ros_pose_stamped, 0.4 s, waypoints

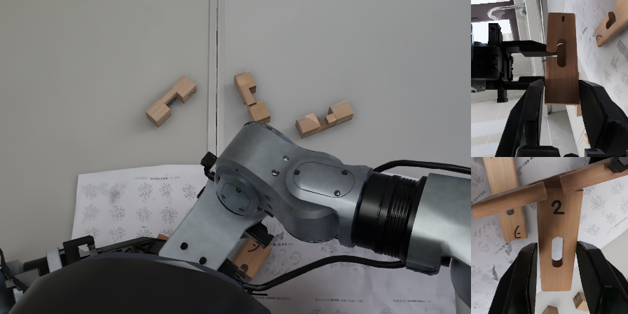R 245 15 79, -2 17 -99, 48 86 14, 27. L 202 71 83, 45 -88 -15, 1 18 -98, 28. Camera 72 -23 737, 34 5 -94, 16 -99 0
right_pose: {position: {x: 0.2446, y: 0.0153, z: 0.0792}, orientation: {x: -0.248, y: -0.965, z: -0.080, w: 0.032}}
right_gripper: {position: 0.0275}
left_pose: {position: {x: 0.2021, y: 0.0710, z: 0.0833}, orientation: {x: -0.145, y: 0.746, z: -0.624, w: 0.183}}
left_gripper: {position: 0.0276}

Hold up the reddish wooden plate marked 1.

right_pose: {position: {x: 0.2431, y: 0.0133, z: 0.0856}, orientation: {x: -0.205, y: -0.975, z: -0.080, w: -0.016}}
right_gripper: {position: 0.0000}
left_pose: {position: {x: 0.2022, y: 0.0711, z: 0.0844}, orientation: {x: -0.145, y: 0.744, z: -0.625, w: 0.184}}
left_gripper: {position: 0.0000}
